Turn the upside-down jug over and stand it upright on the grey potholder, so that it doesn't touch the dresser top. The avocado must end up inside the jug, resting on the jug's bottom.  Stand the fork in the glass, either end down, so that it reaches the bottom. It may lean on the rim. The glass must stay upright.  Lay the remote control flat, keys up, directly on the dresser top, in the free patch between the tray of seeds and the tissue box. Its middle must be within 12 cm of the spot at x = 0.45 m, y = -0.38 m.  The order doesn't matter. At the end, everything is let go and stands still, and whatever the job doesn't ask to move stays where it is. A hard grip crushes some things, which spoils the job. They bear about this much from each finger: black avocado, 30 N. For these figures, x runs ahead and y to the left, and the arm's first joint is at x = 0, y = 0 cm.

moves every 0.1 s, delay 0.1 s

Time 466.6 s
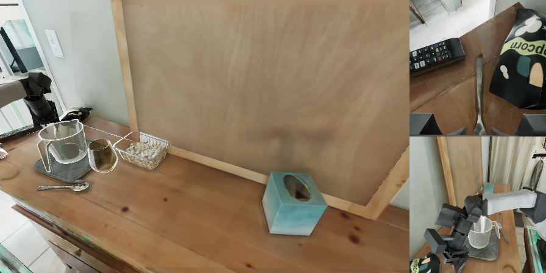C534 R342621429468582547584501555033

R499517507
R499518506
R498519506
R498518506
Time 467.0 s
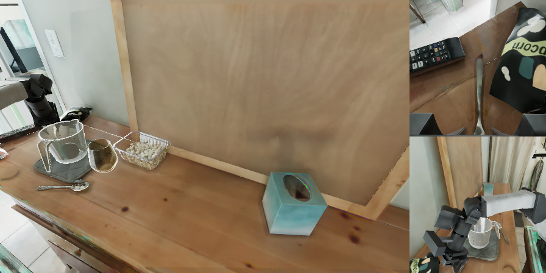C534 R341622430467582547583501555033

R498518506
R498519506
R498519505
R498519506
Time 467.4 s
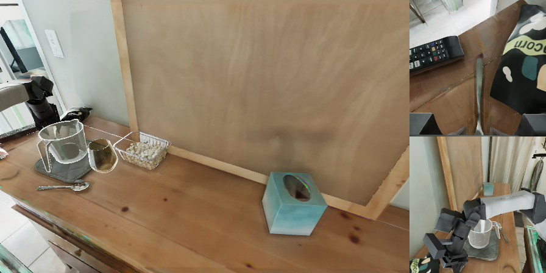C534 R341625430467582547583501556033

R498519506
R498518506
R498519505
R498520506
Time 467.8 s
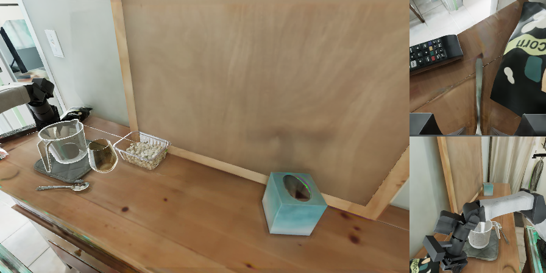C534 R341627431467582547583501556033

R498519505
R498517505
R499515504
R499513503
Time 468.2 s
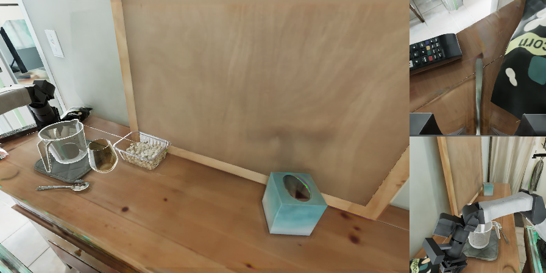C534 R340629432467582547583501556033

R499512503
R499513502
R500511502
R500500500
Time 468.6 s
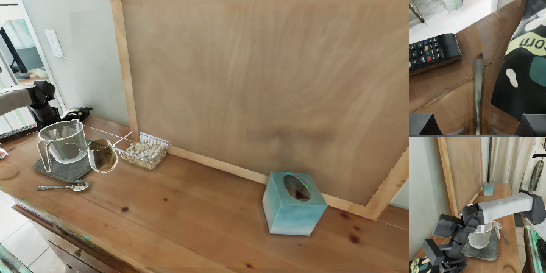C534 R340630432467582547583501556033

hold
R500499500
hold
R500499500500500500495
R500499500500500500495
R500499500500500500470
R500499500500500500473
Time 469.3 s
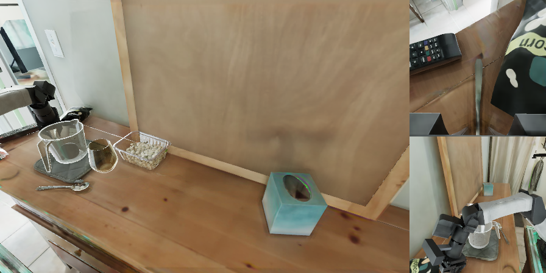C534 R340629432467582547583501556020

R500499500500500500485
R500499500500500500495
R500499500500500500495
R500499500500500500495
R500499500
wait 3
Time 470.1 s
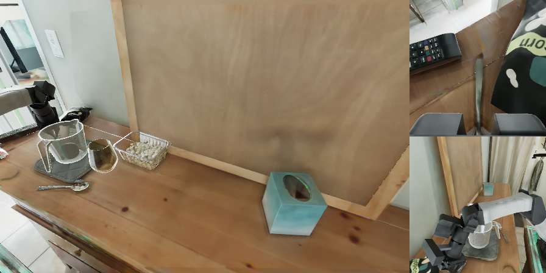C534 R340629432467582547583501556005

hold
R502487495
R503474489
R505457483
R507442478
R508431475502504504495
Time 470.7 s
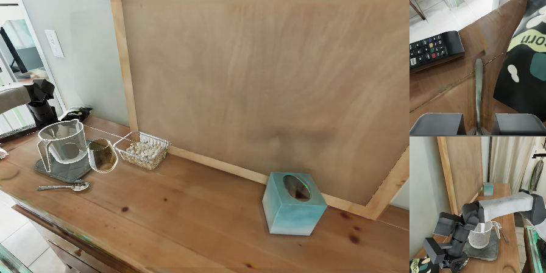C534 R341626429467583544583503556005

R509425472501507507495
R506435474499512512495
R506449476496517516495
R508464476492520518495
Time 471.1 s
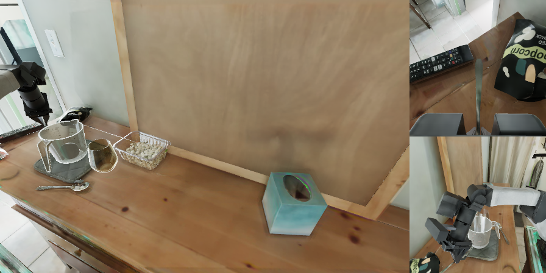C534 R340611426465581547584505553005

R508471478490521520495
R508469480491521520495
R508464482493522521495
R509459482495522521495
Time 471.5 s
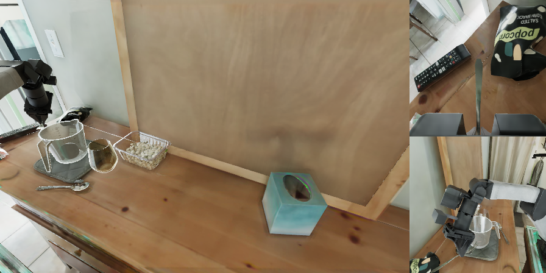C534 R342606421461581544591527532005

R510458482495522521495
R512461481494521521495
R514467482493521521495
R516471481491521521495
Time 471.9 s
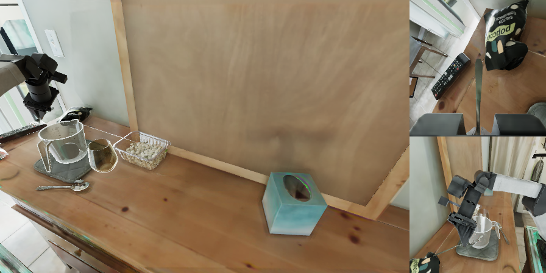C534 R346597418457576549589545510005

R517472481491521521495
R517470482492520521495
R518469481492520521495
R518468481493520521495
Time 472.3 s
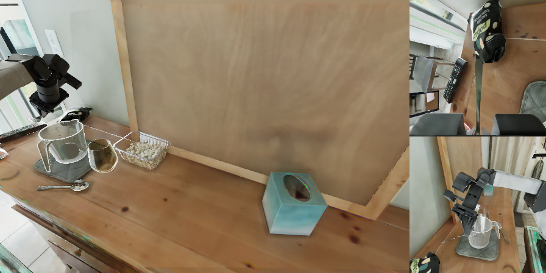C534 R352592415453573550579560486005

R519469480493520521495
R520470480492519521495
R521470481493519521495
R522471482492519521495
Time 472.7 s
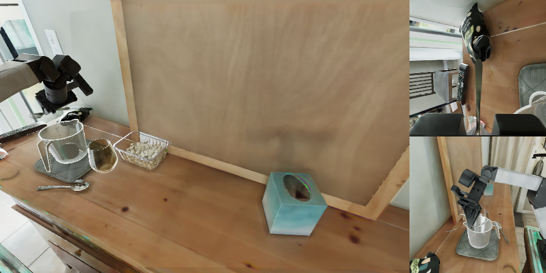C534 R359586412451569554562571466005

R522472480492519521495
R522472480492519521495
R522473479492519521495
R522473479492519521495
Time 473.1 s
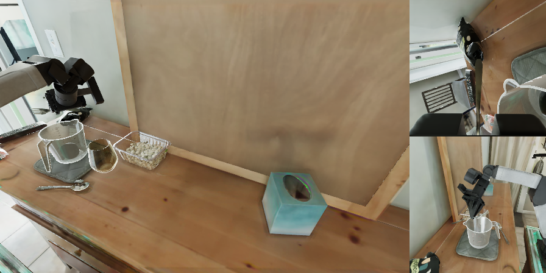C534 R368581409450565557539576448005

R522473480492519521495
R522474480491518521495
R522475480491518521495
R522476480491518521495
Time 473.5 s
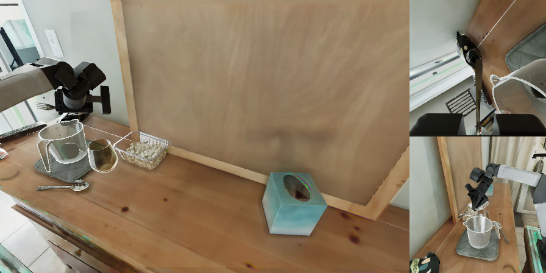C534 R378577406450561561513575435005

R522476480492519520495
R522476480492519520495
R521477480492519520495
R520477480492519521495
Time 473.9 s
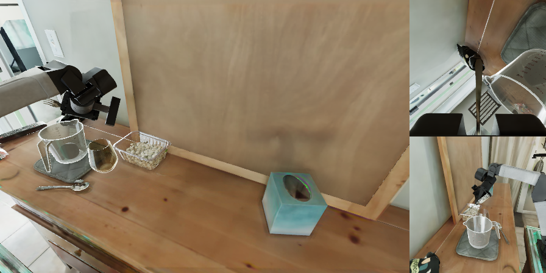C534 R387573403451559564486568428005

R520479480492519521495
R520480480492519521495
R520480480492519520495
R518481481492519520495
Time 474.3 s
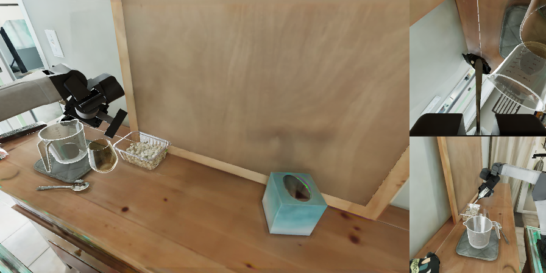C534 R397570399453556568460555427005

R517481481492519520495
R516482481492520520495
R516483481492520519495
R515485481492521519495
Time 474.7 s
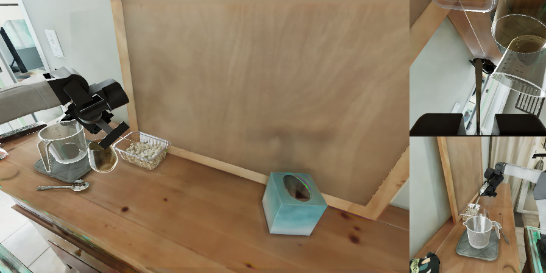C534 R405568396456555571438538432005

R514485481493521518495
R508487485495515514495
R508487488497514511495
R508489489497514510495
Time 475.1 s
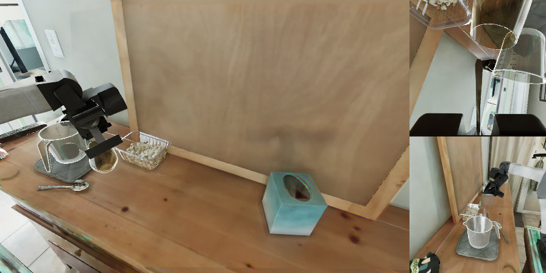C534 R410567392460555573421520442005

R507490488497514510495
R506489489499511506495
R506489490499510505495
R506490490498510505495
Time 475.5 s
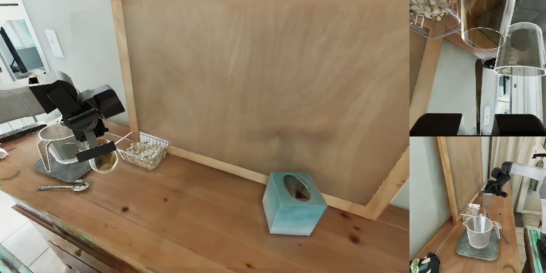C534 R413567390462555575414509450005

R507492489498512505495
R507493487497512506495
R504493489498510503495
R503493491499507500495
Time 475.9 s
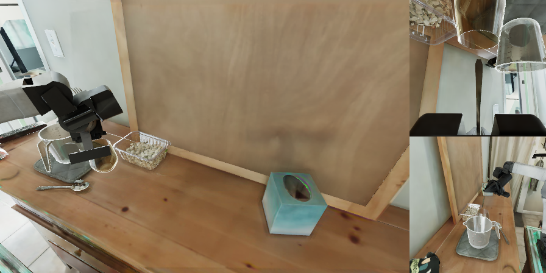C534 R415566389465555576410500457005

R501495493500505499495
R501495493500504498495
R501496494500503497495
R501495493501503497495
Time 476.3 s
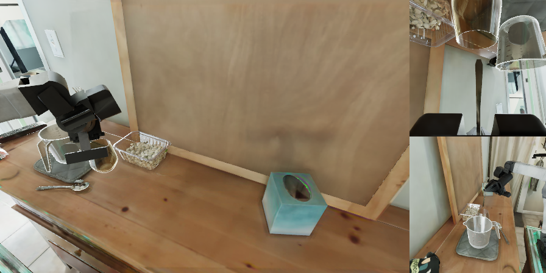C534 R415566388465555576408498460005

R500495494501502497495
R500496496
hold
hold
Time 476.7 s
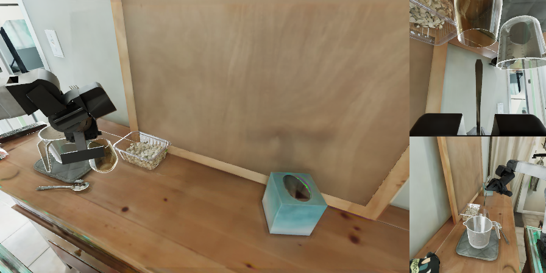C534 R415564387468555577408500462005

R501502501
R501502501
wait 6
R501513499
R503525497
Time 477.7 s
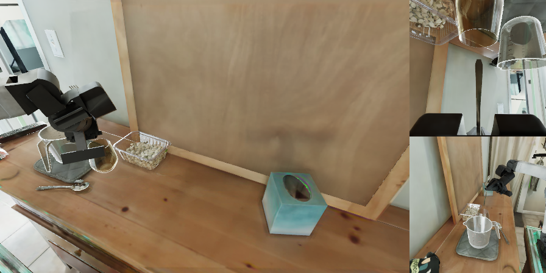C534 R416564387469555577407501462005

R503536497
R502535496502500497495
R501531498504500494495
R500525499505499492495
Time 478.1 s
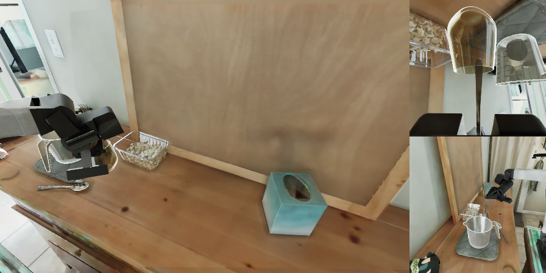C534 R416580386465557575407492463005

R502515501505499492495
R503512501505499492495
R502510501505499493495
R501510500504499494495
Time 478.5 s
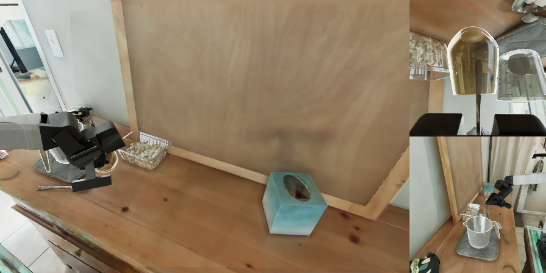C534 R416589386466556575407494463005

R500507500504500495495
R501501500504500494495
R500500500503500495495
R500498500503499495495
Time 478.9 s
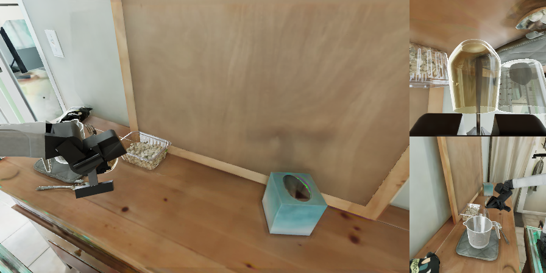C534 R416594385467556576407496463005

R500500499503499496495
R499502499502500497495
R499503499502500497495
R499501499502500497495
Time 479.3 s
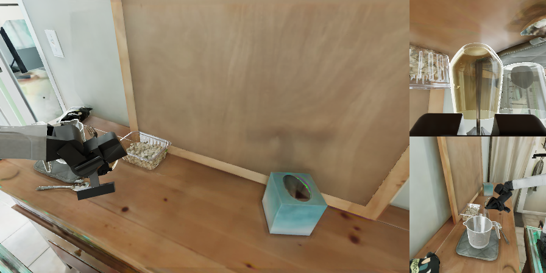C534 R416596386468556576407497463005

R500496499502499497495
R500494500502499497495
R500493500502500497495
R500493500502500497495
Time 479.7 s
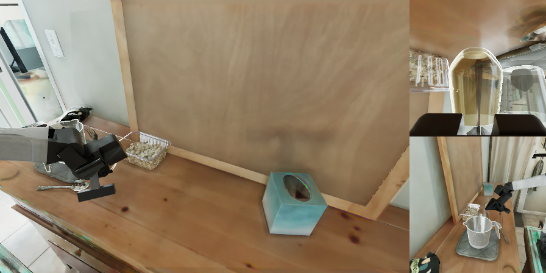C534 R416597385468556576407497463005

R500493499502500497529
R499494499502500498529
R499495499501500498525
R499497500
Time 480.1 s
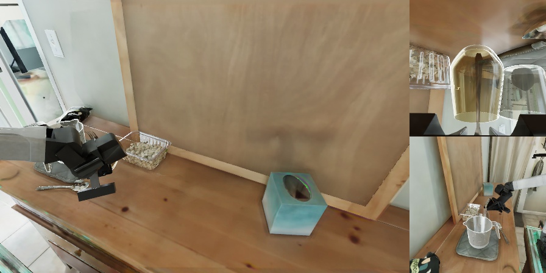C534 R416596385469556577407500463033

hold
hold
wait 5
R505488486
R510475473
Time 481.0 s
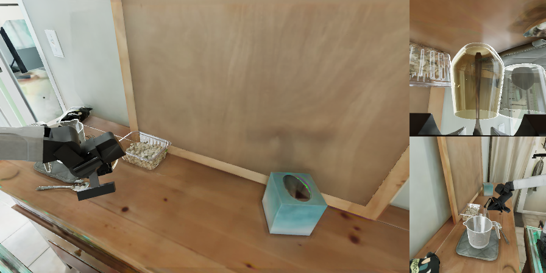C534 R416595385469556577407501463035

R511457469501498496500
R506447473502495492500
R493450487501490488500
R486457496500489486500
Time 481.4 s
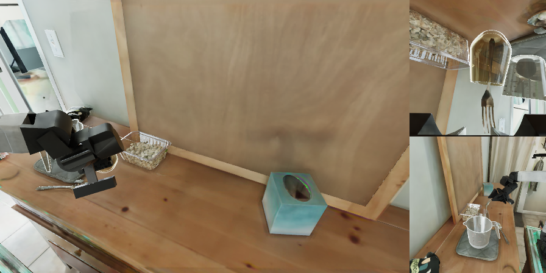C534 R422579377478556579408514464035

R481467503498489485500
R480475507496489483500
R477481511495489482507
R477485512495490480507
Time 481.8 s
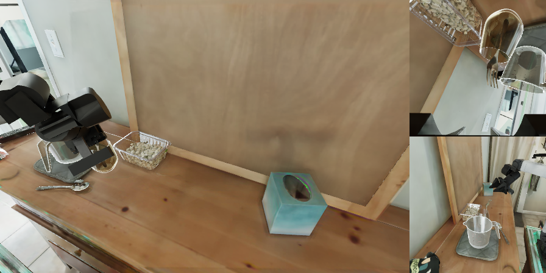C534 R416564378482559579417535455036

R475492514494491480509
R473495514494492478500
R469495515495492476507
R467493516497492473505
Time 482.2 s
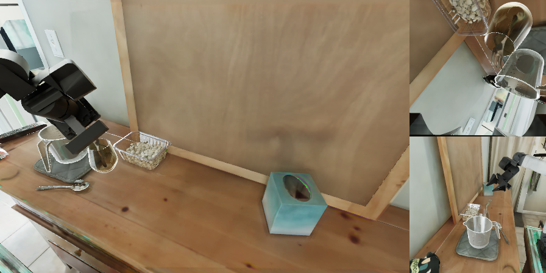C534 R407561383485565574432547445046

R467495518498493472507
R469500520498493472505
R483504515498497480500
R486511516497498482505
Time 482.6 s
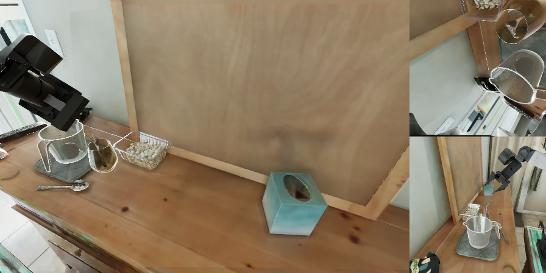C534 R392558388494569573454563437053

R484515518496498481505
R484514516497498483500
R477512517498496482500
R478512517498497481500
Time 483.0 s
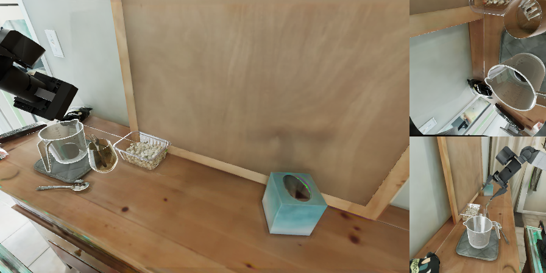C534 R383562393501571570469567432057

R481511517498497482500
R477514519498496482508
R478517519498497481508
R480519519498497481505
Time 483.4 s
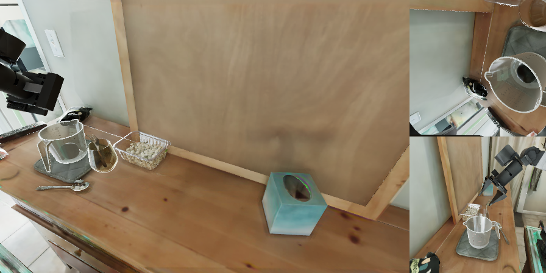C534 R373566398508572569485570430063

R475519519498496481500
R477518521498496481500
R477520521498497481500
R475525523497496481507
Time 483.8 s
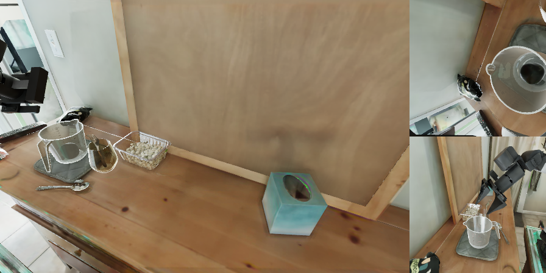C534 R362570402515570570504570429066

R475531525496497481507
R475532525495496481500
R474532525495496481500
R473531524496496481500
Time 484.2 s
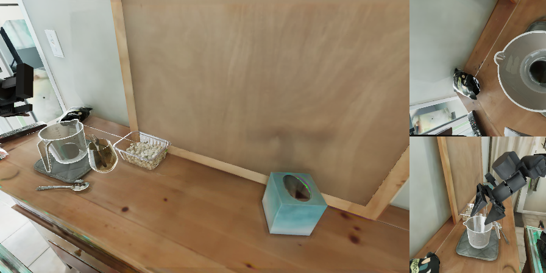C534 R351577407522568570521567428073

R473530523497496481500
R472529523497495481500
R471529523497495481500
R471529523497495481500
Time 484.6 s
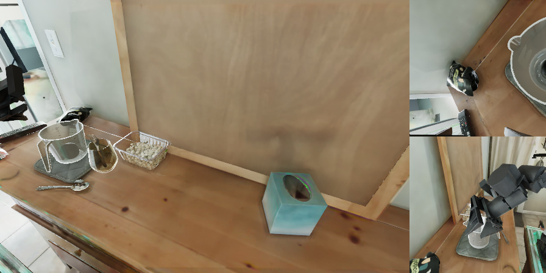C534 R341586412529566569537559428073

R469525524498494481500
R468522524499494481500
R469520523500494482500
R468522522500494481500
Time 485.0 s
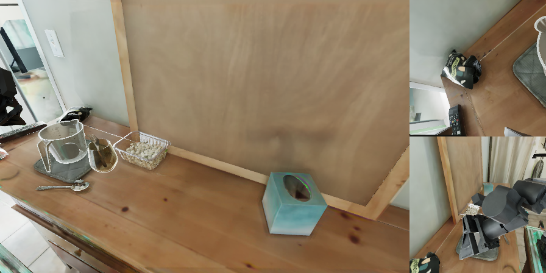C534 R330595418535563570552549430073

R468525521499494481500
R469525521499494481500
R469526520498493481500
R469526519498493480500
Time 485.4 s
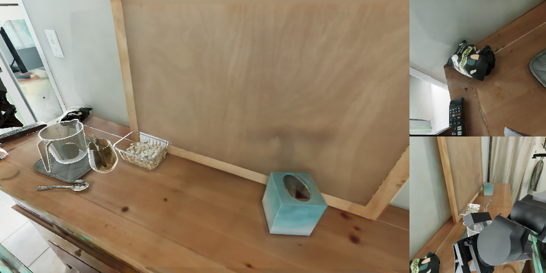C534 R319602423539558572565538434073

R470524517498493481500
R469526517498493481500
R470526515498493481500
R473525514498494482500
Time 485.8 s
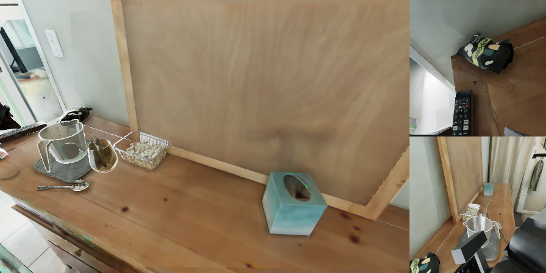C534 R309609428542552574576525440073

R482521509498495485500
R485518507498496487500
R488515506499497488500
R487515507499497489500
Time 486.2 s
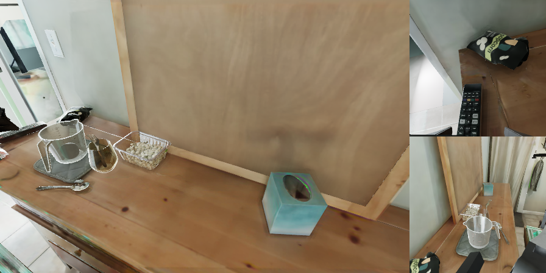C534 R304614430544548576581515444073

R487518505498497490500
R487518504498497491500
R488518503498497491500
R489516503498498492500
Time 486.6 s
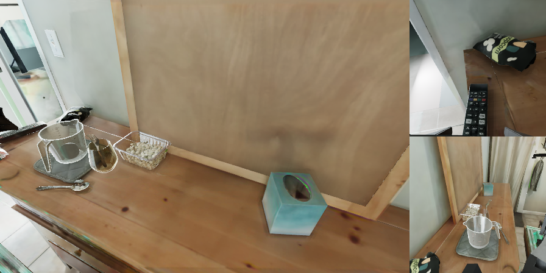C534 R300616432545544578584509446073

R489516504498498492500
R489516503498498493500
R494517500497498493500
R496516498496499494500
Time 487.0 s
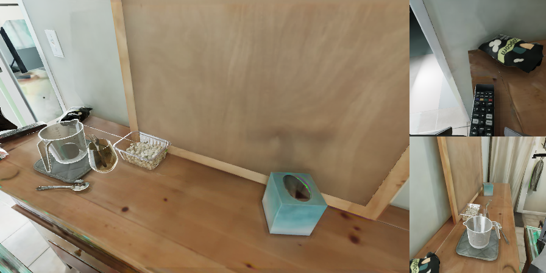C534 R298617434545541579585507448073

R497515498497499495500
R497515498497499495500
R497516497497499495500
R497516497497499496500
